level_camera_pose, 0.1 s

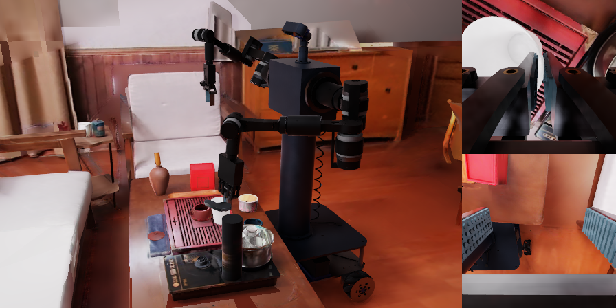R -109 530 2214, 0 100 -4, -29 4 96, 84. L -15 741 1459, -9 99 12, 63 15 -76, 5. Camera 919, 0 34 94, 100 0 0
R473633804500600496471504596084 L496685615491599512563515424005

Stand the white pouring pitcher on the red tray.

L486688610490599510572514432000
